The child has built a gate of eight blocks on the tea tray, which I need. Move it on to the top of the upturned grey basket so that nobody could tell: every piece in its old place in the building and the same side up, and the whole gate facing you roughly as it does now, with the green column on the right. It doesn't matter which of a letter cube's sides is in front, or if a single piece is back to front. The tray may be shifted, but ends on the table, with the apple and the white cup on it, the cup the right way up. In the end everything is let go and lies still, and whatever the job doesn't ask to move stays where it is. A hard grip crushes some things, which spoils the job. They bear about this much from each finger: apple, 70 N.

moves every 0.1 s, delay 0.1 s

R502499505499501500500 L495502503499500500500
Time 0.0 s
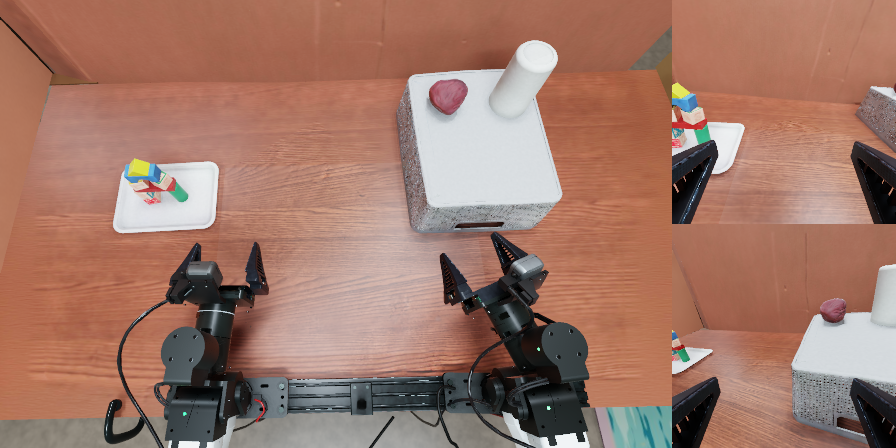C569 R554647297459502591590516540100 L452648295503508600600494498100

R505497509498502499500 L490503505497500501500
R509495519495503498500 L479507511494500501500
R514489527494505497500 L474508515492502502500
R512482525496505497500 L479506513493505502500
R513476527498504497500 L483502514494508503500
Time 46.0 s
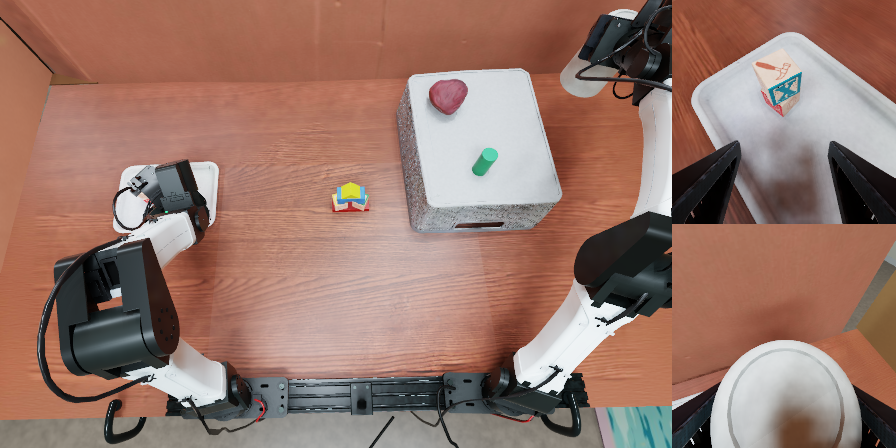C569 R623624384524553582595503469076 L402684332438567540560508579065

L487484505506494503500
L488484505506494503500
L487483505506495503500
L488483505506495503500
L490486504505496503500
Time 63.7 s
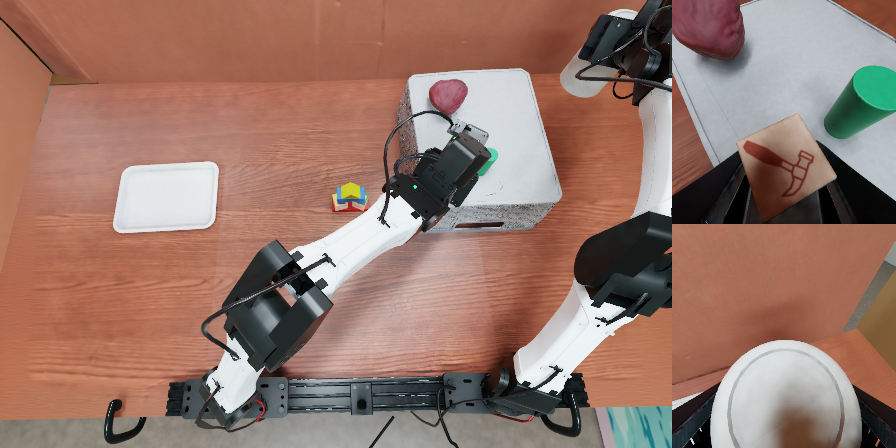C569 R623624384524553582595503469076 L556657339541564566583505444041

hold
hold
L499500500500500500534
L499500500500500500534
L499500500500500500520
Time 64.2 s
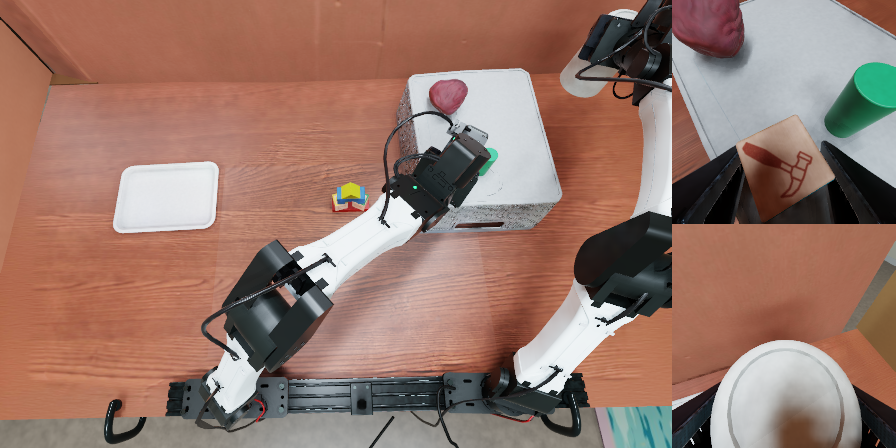C569 R623624384524553582595503469076 L556658339541564565583505444073

hold
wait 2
L497495497
L495492494
L489481484
L485467476
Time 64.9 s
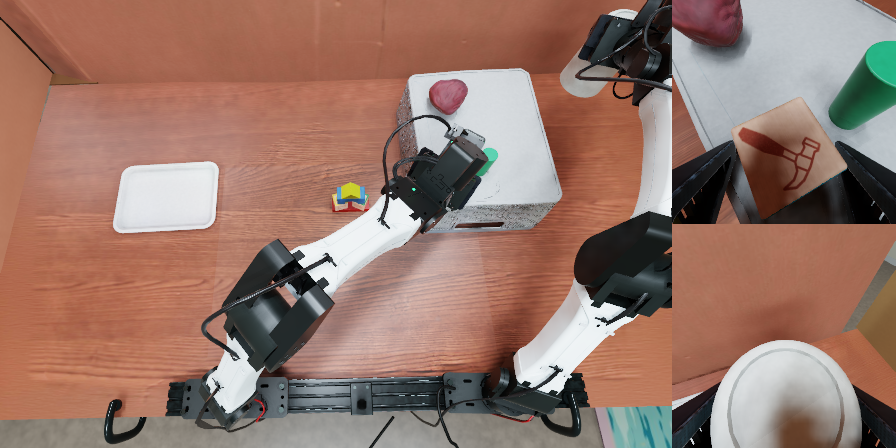C569 R623624384524553582595503469076 L554660337540566564582506444073

R496499498500499502500 L480458473501498494527
R491497497501499504500 L478452477501497489527
R477493493502498510500 L477455484500494482513
R465489488502498515500 L478461490499493478500
R468484489503498513500 L484473496498494483500
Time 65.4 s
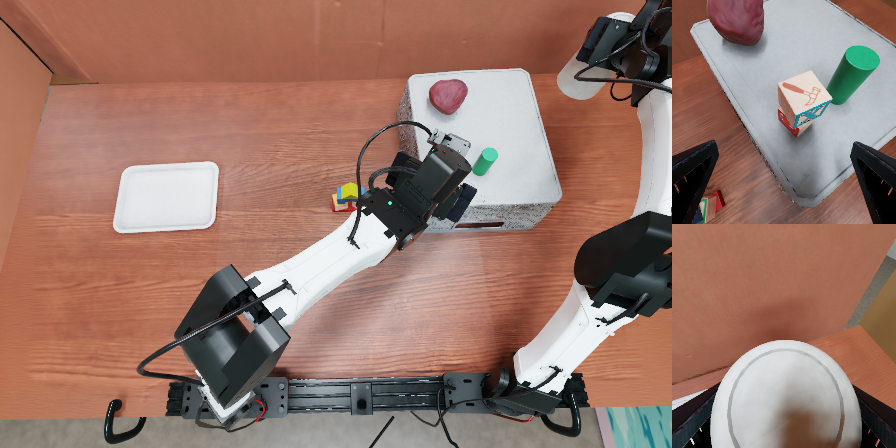C569 R621627383521556580595509469076 L545650330544561566584496446100

R461474488506497515500 L484478497496494484500
R459472485507497517500 L485477497497494482500
R459476484506497518500 L484475496497494481500
R455477484505497520500 L482471497497494480500
R452480484505497521500 L482471497497494479500
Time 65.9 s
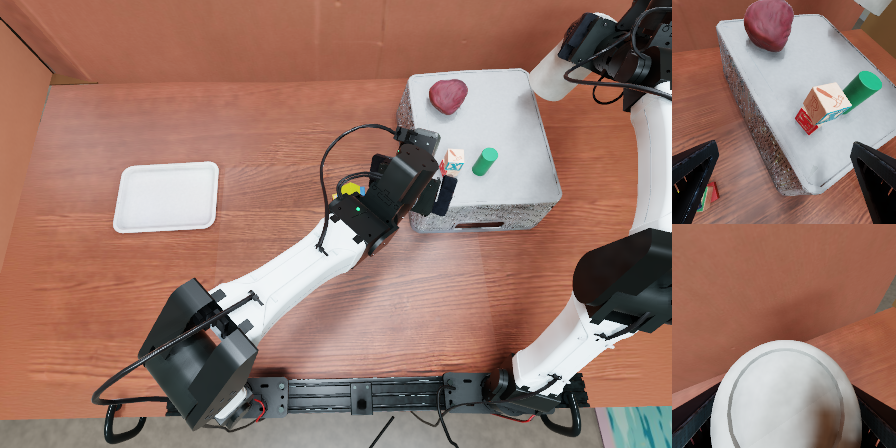C569 R606622380509554583592527473076 L537647331549556567587479455100

R455482484504497520500 L483473496497494480500
R454483484504497521500 L483474495496494480500
R454482485505497521500 L483474495496494480500
R457483485505497520500 L484475496497495481500
R455484484505497521500 L483474496497495480500
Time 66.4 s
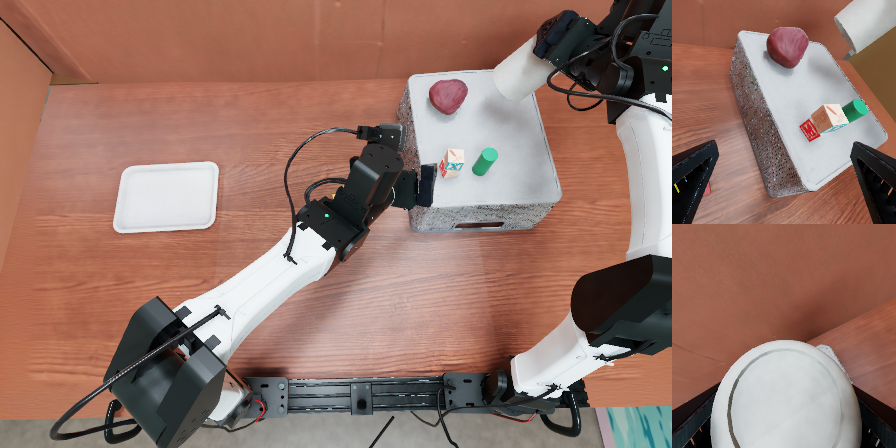C569 R589619375494552585584549477076 L530642331554548570584459463100

R454485483505497522500 L482475496497494480500
R457487484504497521500 L483476495496495481500
R455488483503496521500 L483476496496495480500
R455489483503496522500 L482475496497495479500
R458491483503497521500 L483477495497495481500
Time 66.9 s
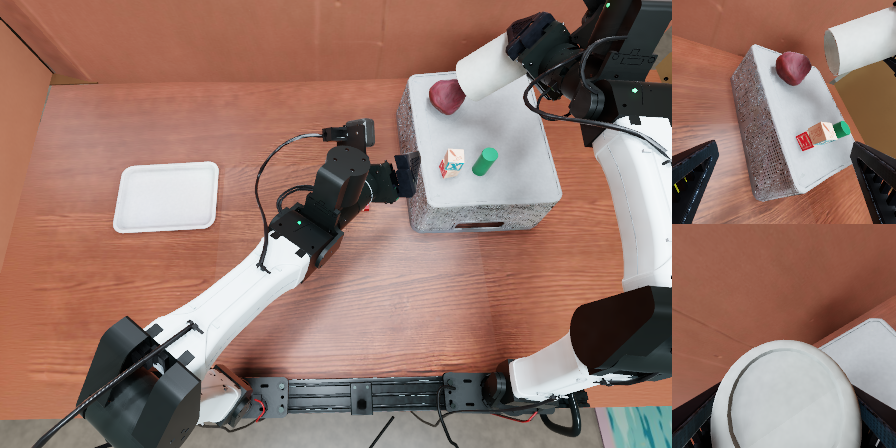C569 R572617371479544587571568482076 L522637332557538573575441472100

R457492483502497521500 L483478495496495481500
R456493482502497522500 L483476495496495480500
R459493483502497520500 L483477496497495481500
R458495482501496521500 L483477496497495480500
R458496482502497522500 L482477495496495480500
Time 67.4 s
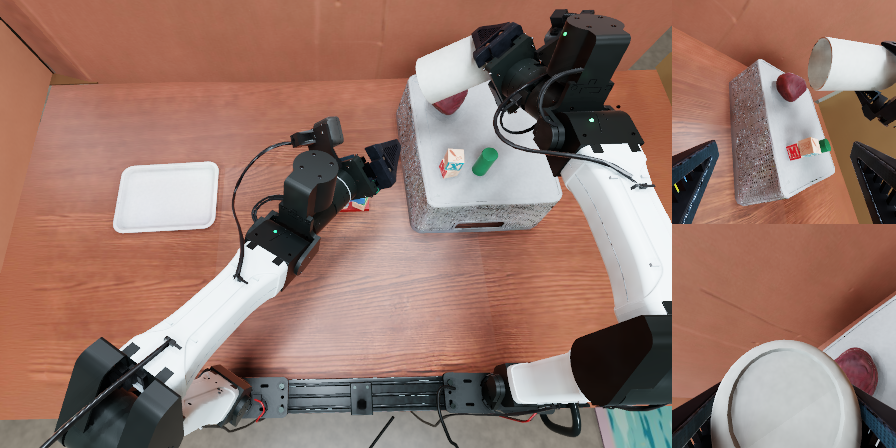C569 R555616367467534588554584488076 L514632332558529576563425480100

R461497483501497521500 L483479495496495481500
R460499482500497521500 L483478496497495481500
R461500482500497521500 L482478496497495480500
R464500482500497520500 L483480496497496481500
R463502483500498520500 L482479495497496481500
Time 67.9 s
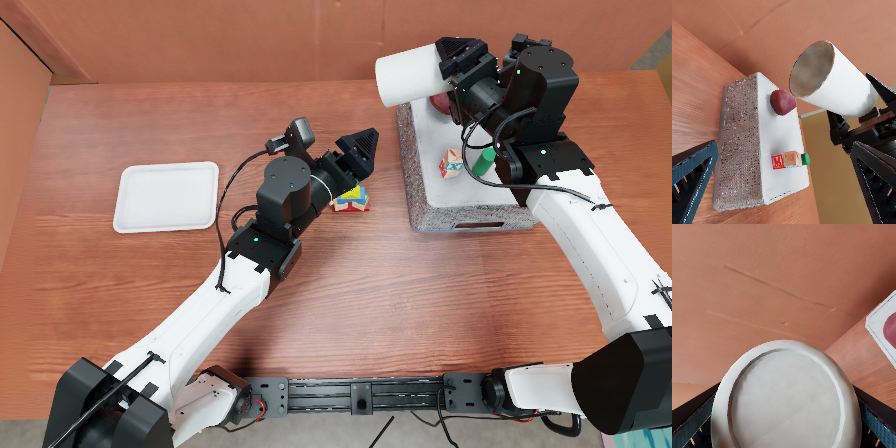C569 R537617362455520587532595494076 L506628333556520580547413489100

R464502484500499520500 L482479495496496480500
R466503484500499519500 L483479495497496481500
R472504486499500517500 L484479495497496481500
R479504489499501515500 L485481495497496483500
R483504492499501513500 L486482495497496484500
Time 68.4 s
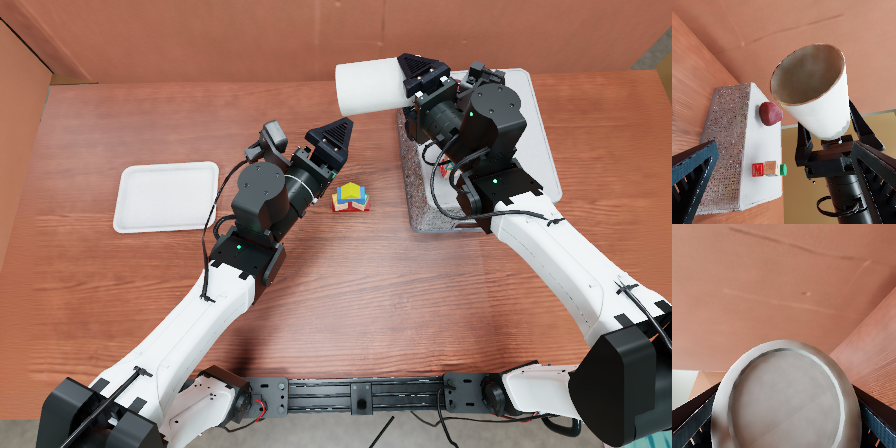C569 R521618357448506585510599499076 L499624333554513583529404496100

R486506494498501511500 L488482496498497486500
R492507497497502507500 L492484496500498489500
R495510499497502505500 L493485496500499490500
R496510500497502504500 L493486495500499490500
R495511500498501504500 L491485495500498490500
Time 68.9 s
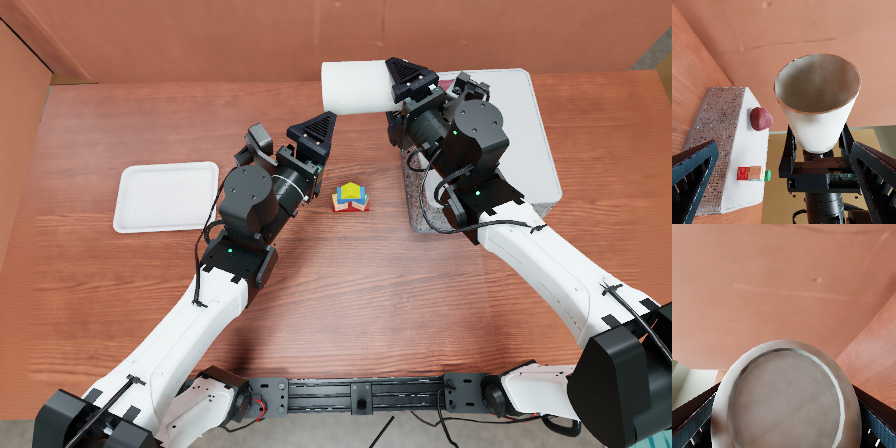C569 R517616355448500585501600500076 L495622334551509585518402500100

R494512500498501503500 L491484495500498490500
R495514500497501502500 L493485495500498491500
R497515501496501501500 L493485496500499492500
R498513502497501501500 L493486496500499492500
R499512502 L494487496501499493500
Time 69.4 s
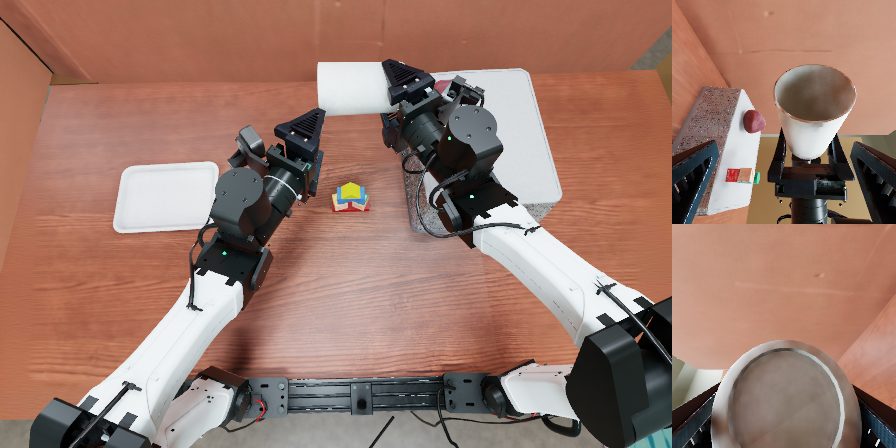C569 R515616354447499585498600500076 L492620334549507587510401502100

R499512502 L498488495501500495500
R499512502 L499489495501500496500
R499512502 L499489495502500497500
R499511501 L499489495502500497500
R500506501 L499490495
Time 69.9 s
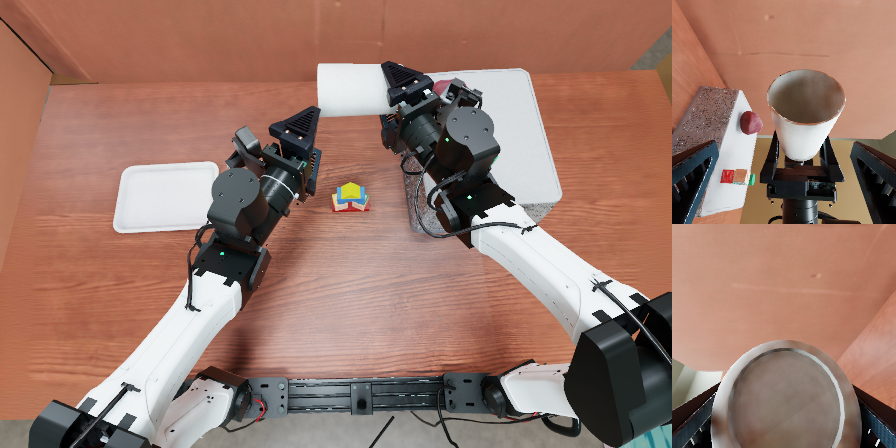C569 R515619354448500585497600498076 L491619333549506587507400503100

L500491496
L500495498
hold
hold
hold
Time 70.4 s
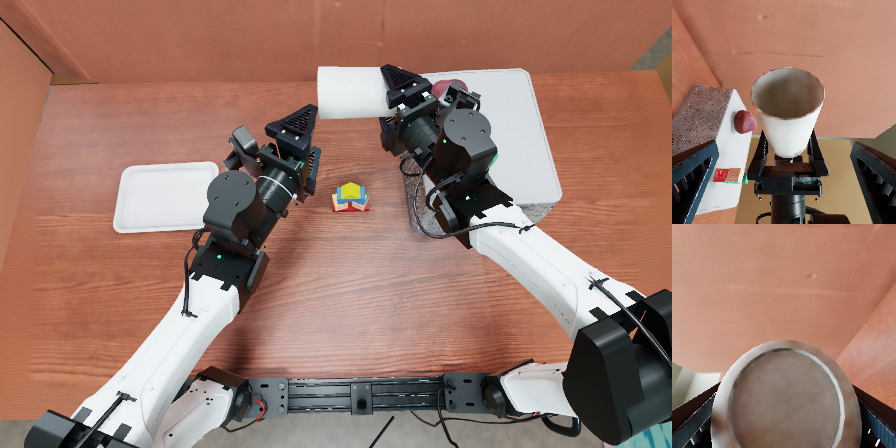C569 R515620355448501586497600498076 L491617333549504587505400501100

L503499503500501500500
L505499507
L511497519500503500500
L516496531500505500500
L521493536500505500500
L520490533501504500500
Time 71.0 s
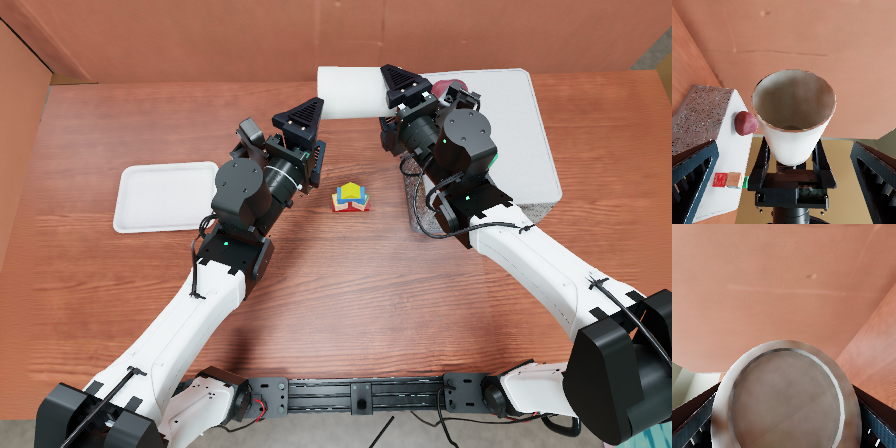C569 R515620355448501586497600498076 L494619340551505586505400503100

L517489528502503500500
L513491520502502500500
L512493517
L512493516
L513493516
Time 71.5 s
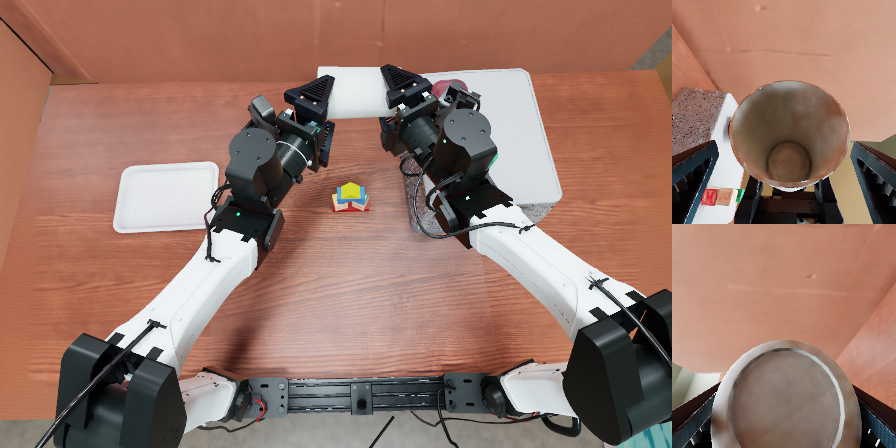C569 R515620355448501586497600498076 L497617347552505585505400503100

L512494515
L511494513
L510494513
L510494513
L509494514
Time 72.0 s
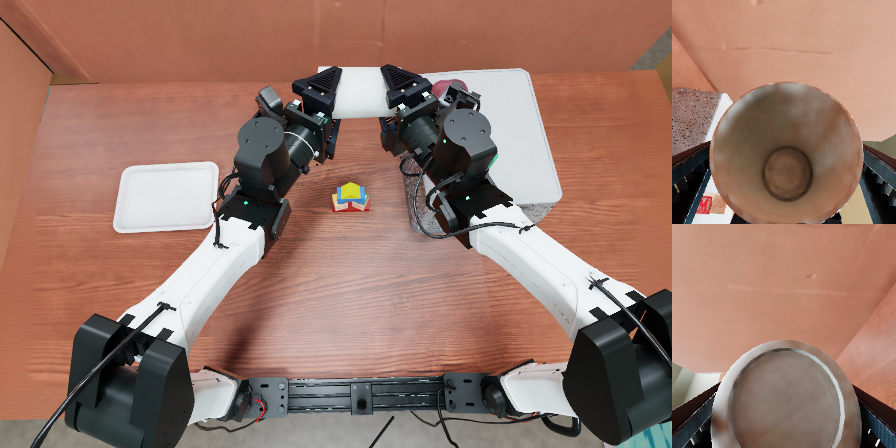C569 R515620355448501586497600498076 L500617350553505585505400502100

L508495511
L506495509
L506495507501501500495
L506495507501501500495
L506496507501501500490
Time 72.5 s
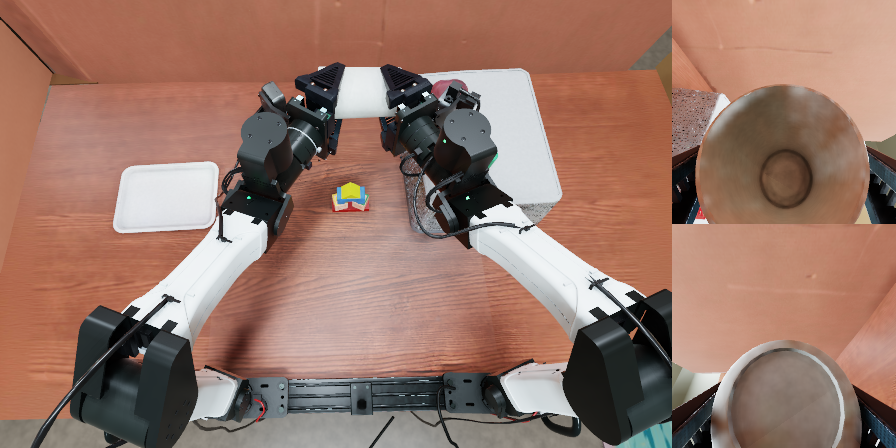C569 R515620355448501586497600498076 L501617351553504585505400502095

L505497507501500500490
L504498504500500500490
L503498502501500500490
L501497501501500500490
L501496501501500500490
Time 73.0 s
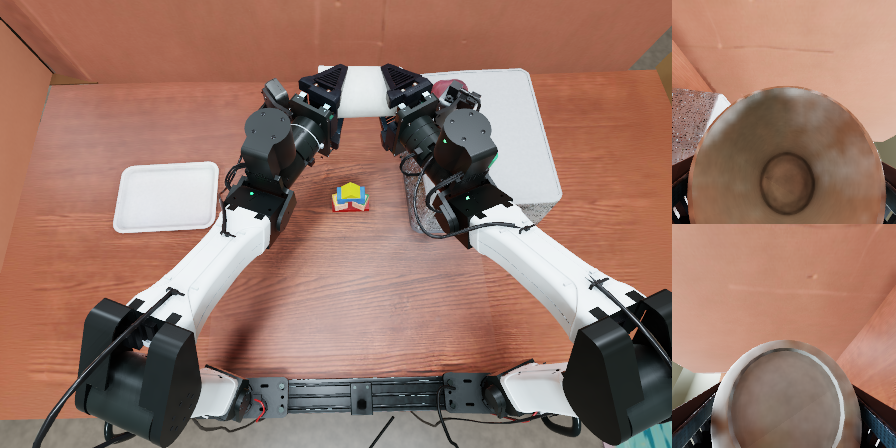C569 R515619355448500586497600498076 L502617353553505585505400502080

L501496500501500500495
L501496500501500500495
L500496500501500500495
L500496500501500500505
L500496500
L500497500
L500497500
L500497500
L500497500
R499502499 L500498500
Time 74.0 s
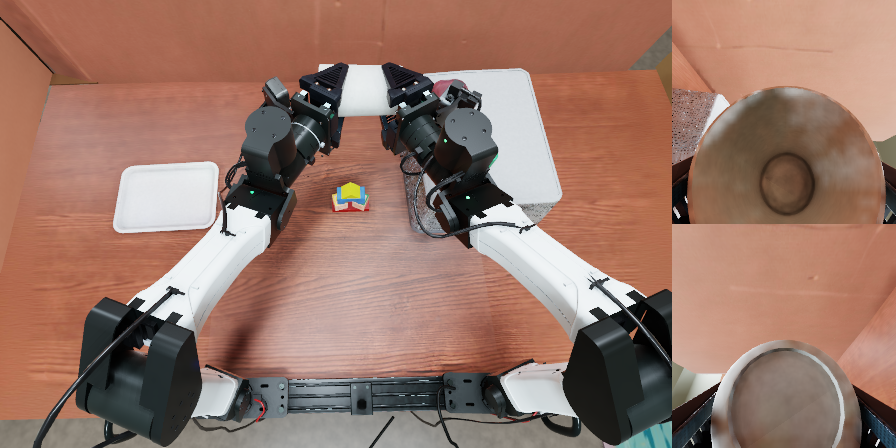C569 R515619355449500586497600499076 L502616353553504585505400502080

R499502499
R500502499
R499502499
R499502499
R500502499500500499525
R500502499500500499525
R500502499500500499514
R501502500 L498503500
R501502500 L498503500
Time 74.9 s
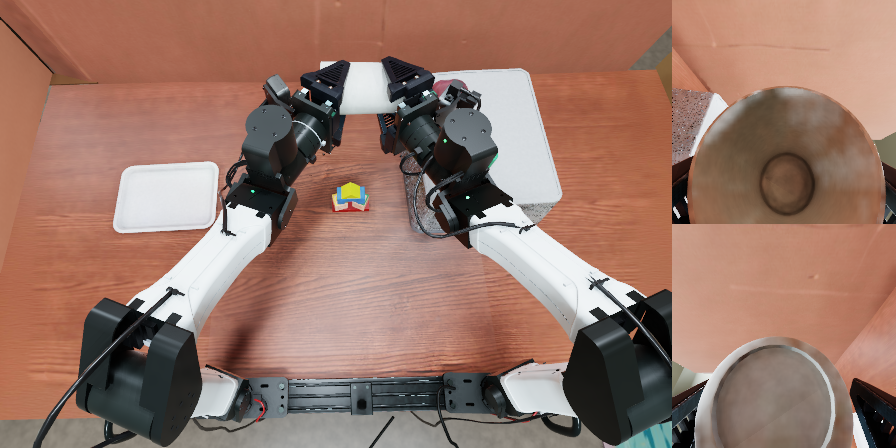C569 R515619355448500586497600499099 L503615353554503584505400501080

R501502500 L498504500
R504502495 L498503500
R507502490 L498504500
R514502478 L499503499
R520499468 L499503499
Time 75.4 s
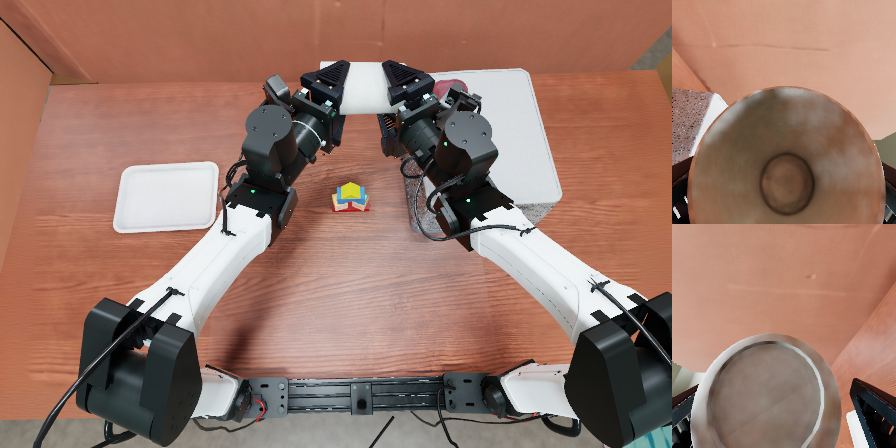C569 R516620352448501586498600498099 L503615353554503584505400501080

R516497474 L499503499
R517498482501500497500 L494505499499500502500
R520504487499500493500 L489507498499499504500
R523507493499499487500 L476512496498499509500
R522501499502498484500 L463517494497498514500
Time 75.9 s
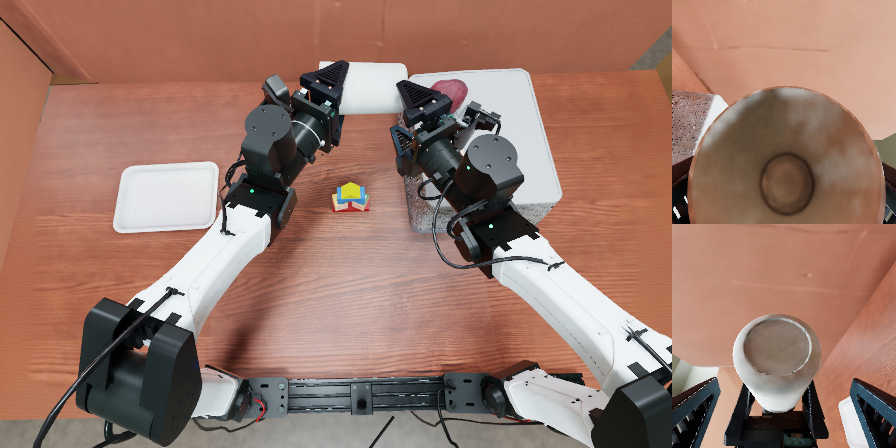C569 R523620343447505585504600496099 L500618354552507585508400503080

R515498503504497486500 L468509493499499512500
R512492505505497486500 L470501490502500513500
R511485507507496486500 L470501488502502514500
R513484509507497485500 L463507487501501516500
R514485511507497484500 L460509489501501517500
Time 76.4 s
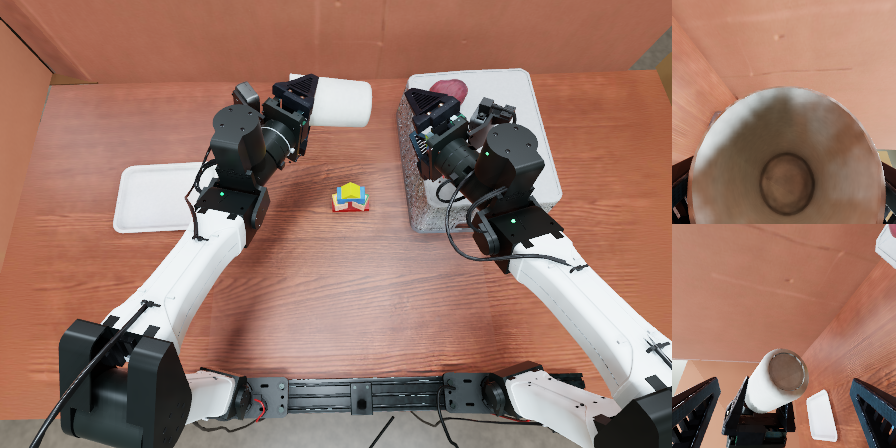C569 R528623344446516583524597496099 L485623353546519587526404508080

R513488511506496483500 L461511488500502518500
R514489512506496483500 L463510488501502518500
R514493513506496482500 L463509488501502519500
R514495513505497482500 L463509488501502519500
R514496514505497482500 L464509488501503518500
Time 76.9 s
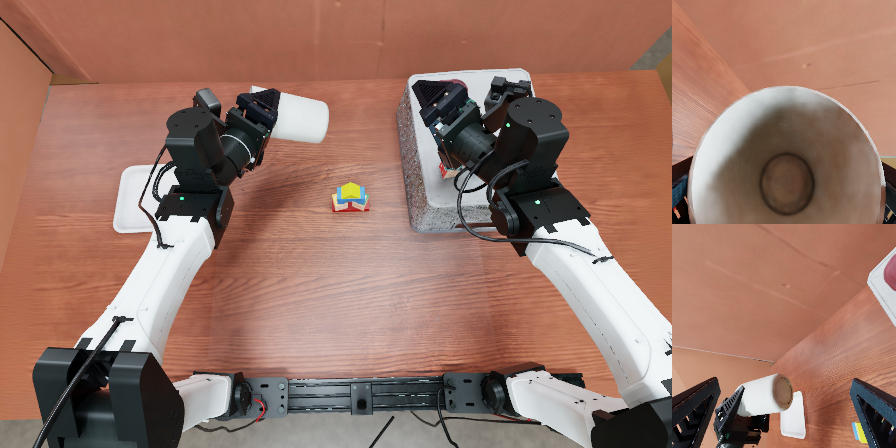C569 R534622346446526580544590500099 L467630351537532587546412513080

R514495514506497482500 L463509488501503518500
R515496515506497482500 L463510488500503519500
R515497514505497482500 L464510488500503519500
R516498514505497482500 L464509489500502519500
R516499515505497482500 L464507490501502519500
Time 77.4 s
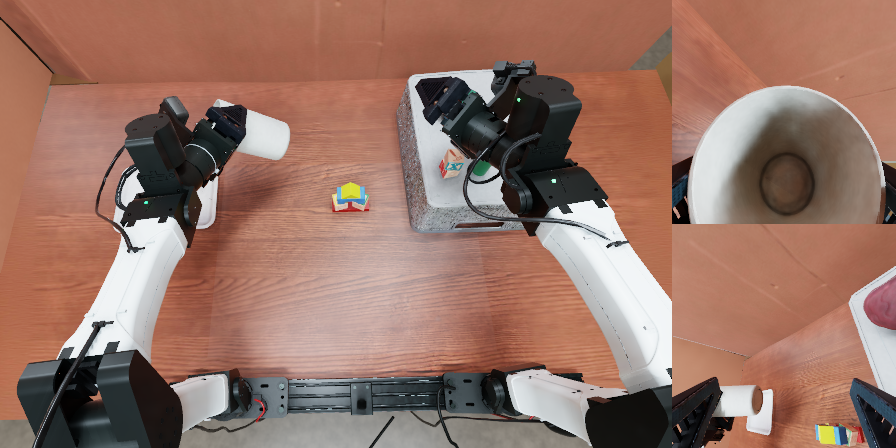C569 R539623349449536578563577505099 L449636349526542587564425517080

R517500515505497482500 L464508491500502518500
R517502515504497482500 L463509491500502518500
R518503515504498481500 L462511492499502519500
R518503515505498482500 L462512493499502518500
R519505516505498481500 L462516494497502518500
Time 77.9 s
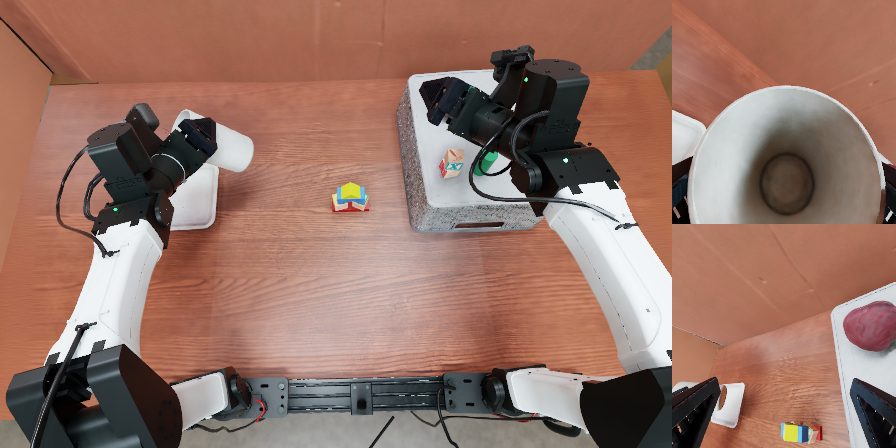C569 R543625352453545576578562512099 L433640346514547587579442519080

R521508516504499481500 L461518495497502518500
R521510516504499481500 L461518496496501518500
R521511516504500481500 L460516496497501519500
R522512516503500480500 L458514496497500519500
R522513516503500480500 L457513497498500519500
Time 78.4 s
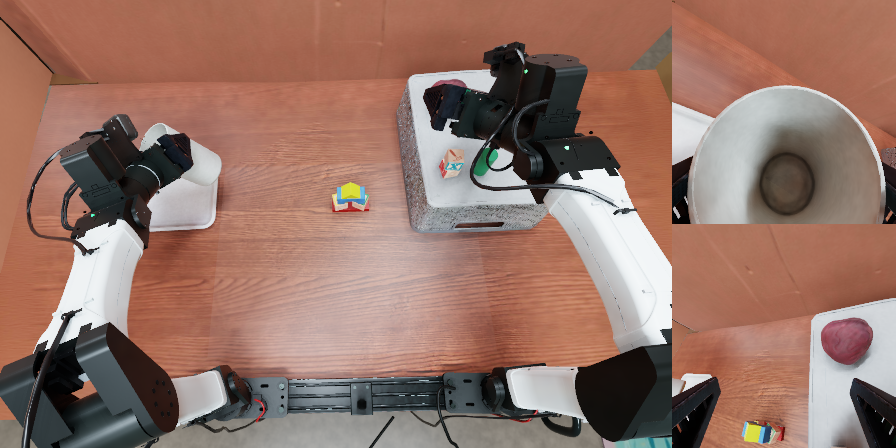C569 R548630355460552575589542518099 L417648344501553585590462522080

R523515516503500480500 L456512498498500520500
R523517515503500480500 L456511498498500520500
R523518515503500481500 L456511497497500519500
R523519515503500482500 L456512497498499519500
R522520514502501484500 L458512498498499518500
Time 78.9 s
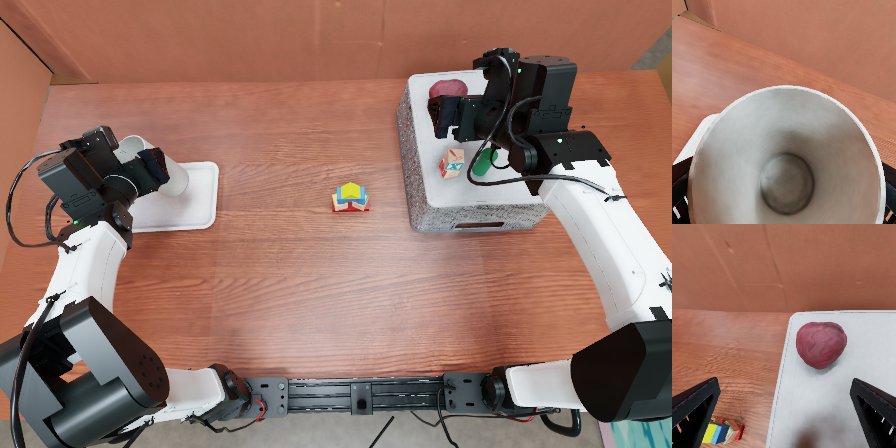C569 R553636359469558576595521523099 L399654342487554583595484526080

R520521512501501485500 L463513498498500516500
R517520509500502489500 L474512498497500512500
R515518507499502492500 L481513499498501509500
R513518505498503494500 L486513500499501507500
R513519504498503495500 L488517498498500505500
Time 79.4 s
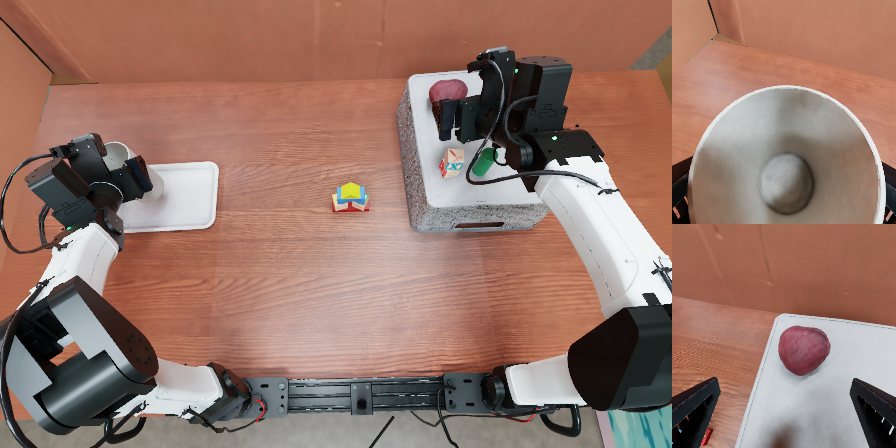C569 R556638361474558577596508526099 L389658342477551583596500526080

R512518504498503496500 L490520496497500503500
R511518504498503497500 L493521495497500501500
R511516504498503498500 L495519494497500500500
R510516503497504498500 L498520494496500499500
R510516503497504499500 L499520495497500499500
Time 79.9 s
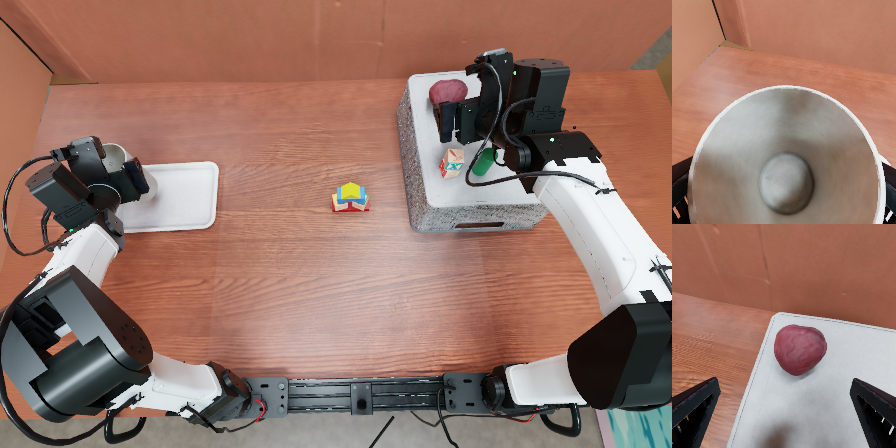C569 R557639362476558577596504527099 L386661342475550583596504527080

R509515503497504499500 L499521495
R509515503497503499500 L500522494497500499500
R508513502497503499500 L500520494497500498500
R506507501 L500516494497500498500
R502501501 L500513495497500498500
